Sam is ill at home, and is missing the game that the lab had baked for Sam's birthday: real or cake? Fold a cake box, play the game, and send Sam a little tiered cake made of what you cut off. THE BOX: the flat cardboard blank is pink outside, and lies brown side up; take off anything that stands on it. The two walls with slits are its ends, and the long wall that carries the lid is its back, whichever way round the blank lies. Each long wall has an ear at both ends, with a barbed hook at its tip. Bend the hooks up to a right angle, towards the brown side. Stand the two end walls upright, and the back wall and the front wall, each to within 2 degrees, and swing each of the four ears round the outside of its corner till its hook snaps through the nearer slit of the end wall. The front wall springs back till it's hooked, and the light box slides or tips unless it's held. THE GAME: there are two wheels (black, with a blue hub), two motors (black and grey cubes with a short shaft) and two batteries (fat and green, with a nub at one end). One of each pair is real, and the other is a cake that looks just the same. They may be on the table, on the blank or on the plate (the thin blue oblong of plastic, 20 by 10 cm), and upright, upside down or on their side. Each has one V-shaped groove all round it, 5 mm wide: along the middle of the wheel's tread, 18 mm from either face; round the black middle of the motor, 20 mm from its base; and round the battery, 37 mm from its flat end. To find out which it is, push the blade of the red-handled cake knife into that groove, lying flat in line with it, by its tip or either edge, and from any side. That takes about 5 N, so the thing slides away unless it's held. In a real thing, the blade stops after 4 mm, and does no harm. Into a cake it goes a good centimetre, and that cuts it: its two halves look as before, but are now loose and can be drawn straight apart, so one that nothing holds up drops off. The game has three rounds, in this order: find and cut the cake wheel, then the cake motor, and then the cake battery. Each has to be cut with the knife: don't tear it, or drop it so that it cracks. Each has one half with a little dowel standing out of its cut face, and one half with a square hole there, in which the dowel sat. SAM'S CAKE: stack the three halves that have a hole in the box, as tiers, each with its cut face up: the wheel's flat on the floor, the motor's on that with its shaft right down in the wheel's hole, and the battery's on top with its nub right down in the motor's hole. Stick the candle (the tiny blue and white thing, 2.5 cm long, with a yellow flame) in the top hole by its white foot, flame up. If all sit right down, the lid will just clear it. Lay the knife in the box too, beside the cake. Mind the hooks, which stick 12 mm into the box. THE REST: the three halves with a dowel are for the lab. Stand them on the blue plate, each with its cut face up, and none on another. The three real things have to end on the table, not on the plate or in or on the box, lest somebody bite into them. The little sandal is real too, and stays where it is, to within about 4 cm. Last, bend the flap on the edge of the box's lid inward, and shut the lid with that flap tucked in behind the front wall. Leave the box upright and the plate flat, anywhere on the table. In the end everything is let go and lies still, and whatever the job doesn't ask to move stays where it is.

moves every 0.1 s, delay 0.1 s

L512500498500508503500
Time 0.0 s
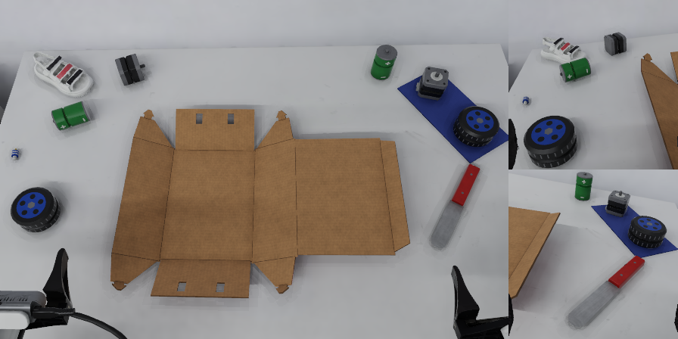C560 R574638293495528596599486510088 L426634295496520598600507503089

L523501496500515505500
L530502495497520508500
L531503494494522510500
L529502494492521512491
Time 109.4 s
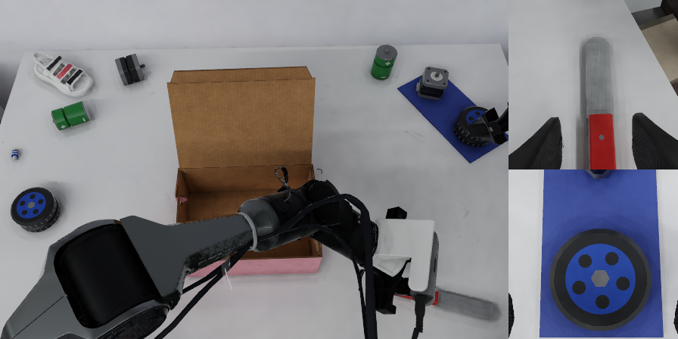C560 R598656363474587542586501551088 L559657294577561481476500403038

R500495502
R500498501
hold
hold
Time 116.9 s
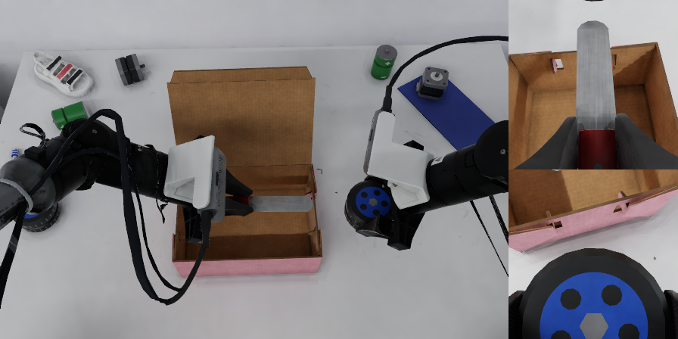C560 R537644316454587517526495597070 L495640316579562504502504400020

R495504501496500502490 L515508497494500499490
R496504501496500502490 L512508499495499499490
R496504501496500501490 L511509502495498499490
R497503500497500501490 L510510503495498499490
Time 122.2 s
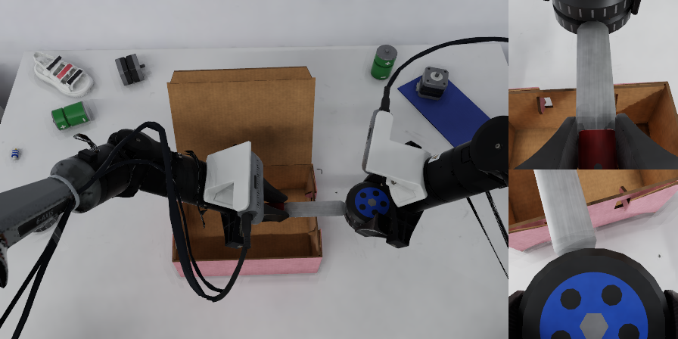C560 R538645316454588514527499596070 L508645316582557501502499400020

R487496496499498504490 L512493493500503497490
R487495496500498504490 L512492493500503497490
R487495496500498504490 L512492493500503497490
R487495496499498504490 L512492493500503497490
R487495496500498504490 L512492493500503497490
R490496496500498503490 L507493495500502498490
R492497497 L501495496
R494497498500499502490 L497496497500502499490
R496498499501499501490 L492497499501501500490
R496498499 L487498499
R497498499 L483498498
R498499499 L472498498
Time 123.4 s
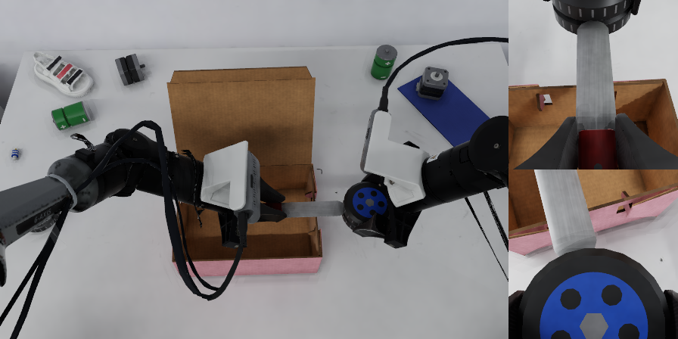C560 R536645316453587513526500597070 L507645316583556500502498400020

L462499499
R508505511501502500490 L470500498
R515510521501504500490 L484500495501503500490
R521514531501507500490 L494500494501503500490
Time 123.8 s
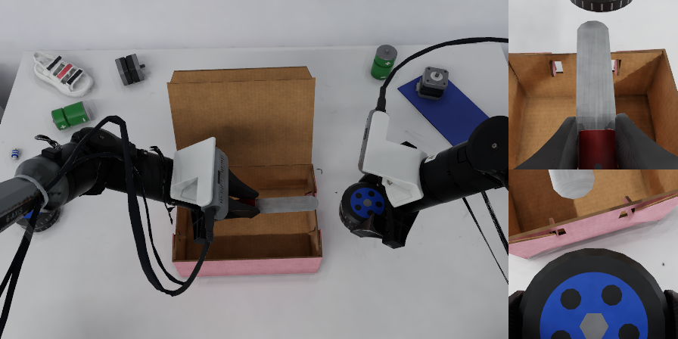C560 R537646317452587513526500596070 L497644317583556502504498400020

R524516536502508500490 L497500494
R523515536502508500490 L497501495
R523514536503508500490 L497501495
R523514537502508500490 L498500496
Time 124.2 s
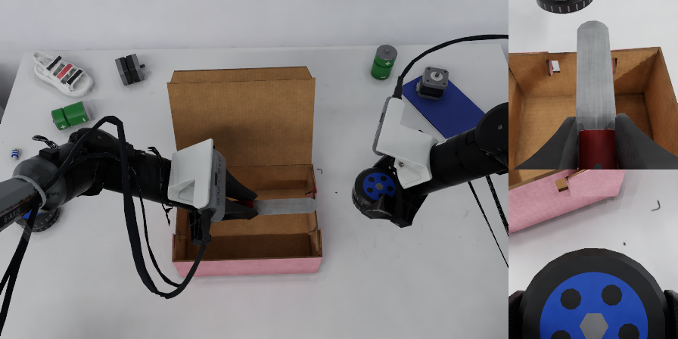C560 R543651327453587516534501594070 L497644316583556501502498400020

R522513534502508500490 L498500497
R523513535503508500490
R524513535503508500490
R520509529503506500490
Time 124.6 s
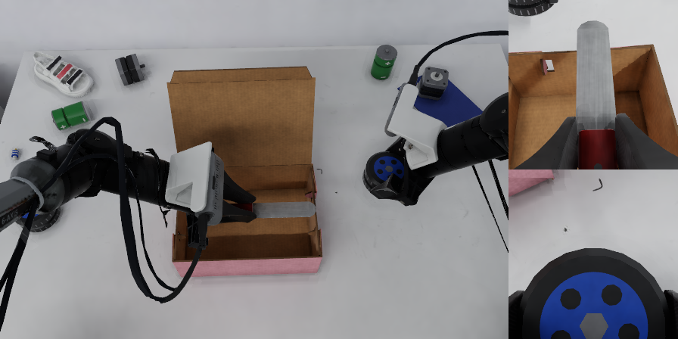C560 R550657337454587520542501591070 L497644315583556500501499400020

R518506526503506500490
R516504523503505499490
R512501517503504499490
R508502511503502499490
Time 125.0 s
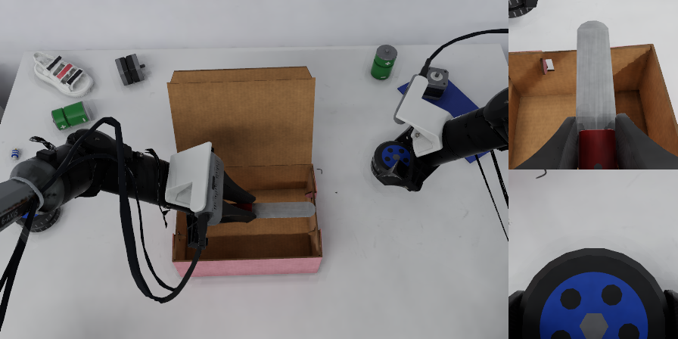C560 R554662345455586523548501588070 L496644315583556500501499400020

R505504506
R504506504
R504506503
R504504501
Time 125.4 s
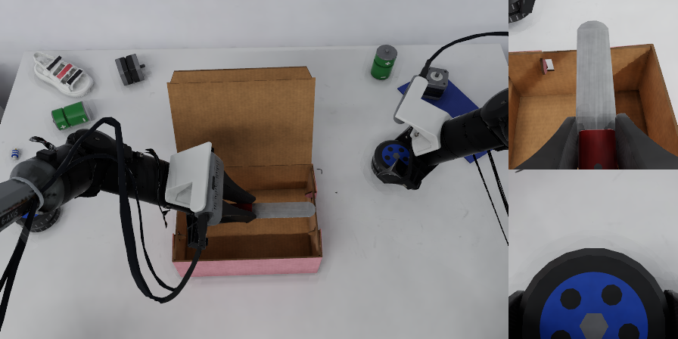C560 R555665347456586524549501587070 L496644315583556500501499400020

R504503500
R504502499
R504503499
R504503499
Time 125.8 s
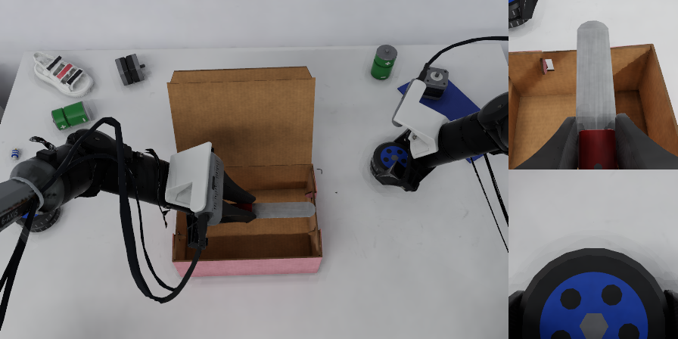C560 R555667347456586525549500587070 L496644315583556500501499400020

R504503499
R504503499
R504501499
R504499498
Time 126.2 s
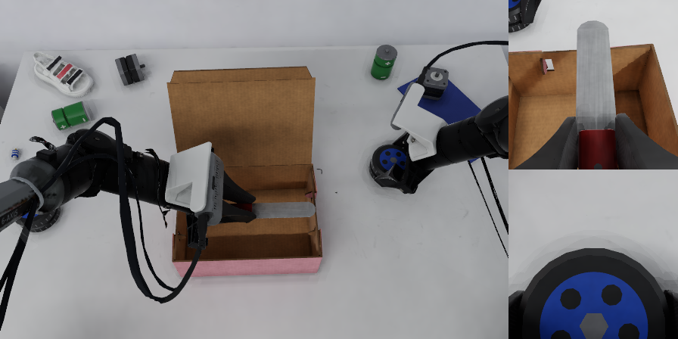C560 R555669348456586525549500587070 L496644315583556500501499400020

R504499497
R504499497
R504499497
R504499497
R504499497
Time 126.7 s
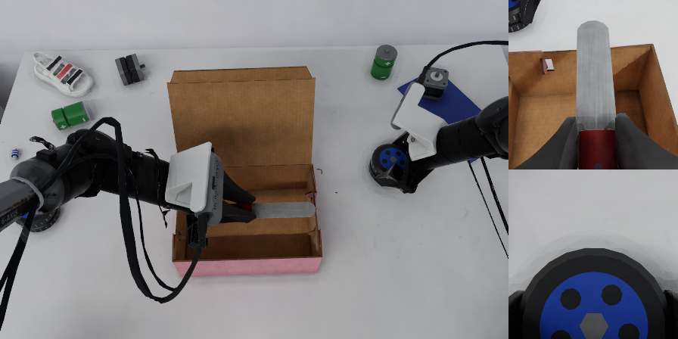C560 R555669348455586526549499587070 L496644315583556500501499400020

R503499498
R502499498
hold
hold
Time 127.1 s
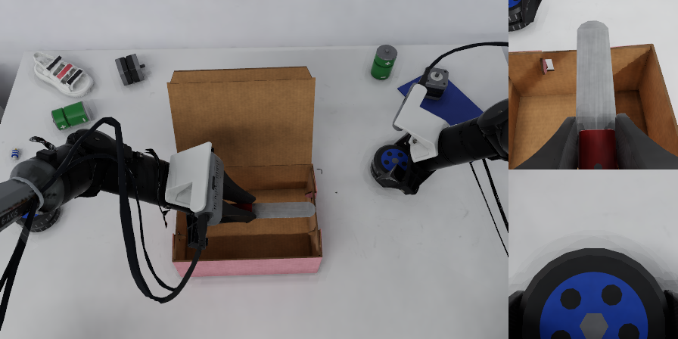C560 R556669347456586526550499587070 L496644315583556500501499400020

hold
hold
R500499500500500500515 L492495495500495506490
R500499500500500500515 L483490490500489511490
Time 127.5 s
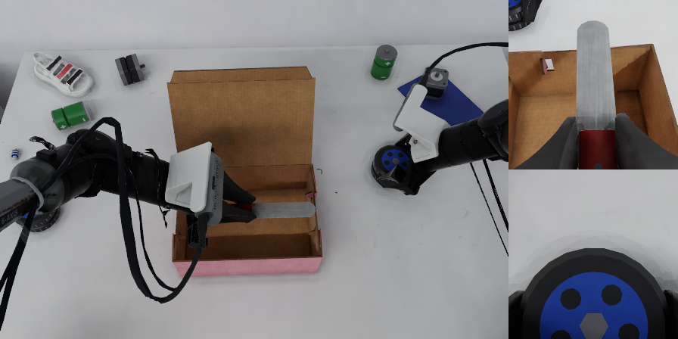C560 R556669347456586526549499587070 L496644315582557500501499400020

R500499500500500500512 L475487489503483515490
L472488490506481516490
L475492495507482513490
L478496501507483510490
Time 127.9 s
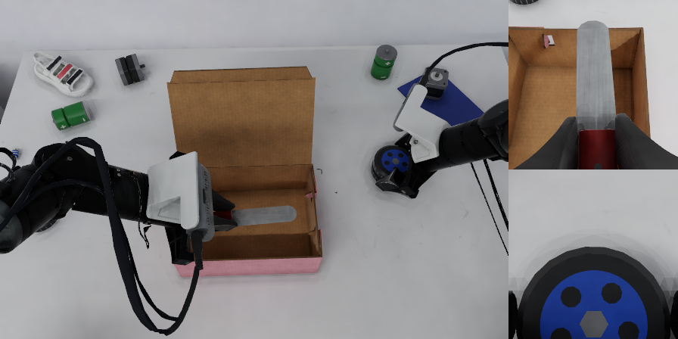C560 R556669347456586526549499587083 L489638309573567513515504401020

L480497506507484508490
L481497508508485507490
R502490499 L475494509511481506490
R505479497 L469492509513477506490
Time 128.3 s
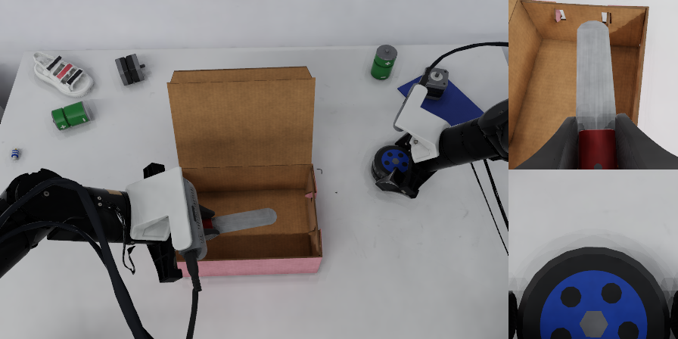C560 R556669347456586526549499587083 L483636305566571525526510404020

R507472495 L464491513515473504490
R508468495 L461490516516472502490
R505478498 L460491521517472499490
R502489500 L460491525518471498490
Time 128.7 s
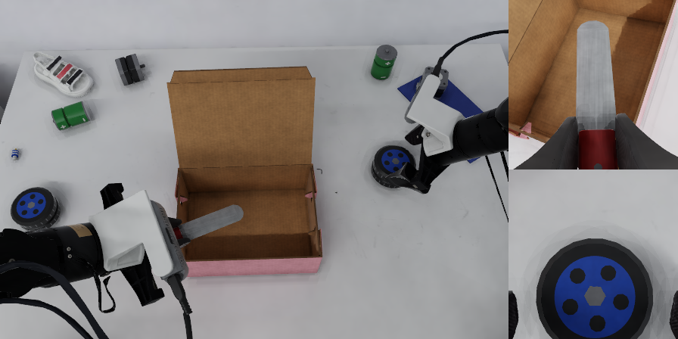C560 R559660345457586526549499587083 L472634302555570545546520413020

R500496501 L460493530518471497490
R499498502 L459493534517471495490
R500498502 L461496539516472495490
R500499502 L460499543515471495490
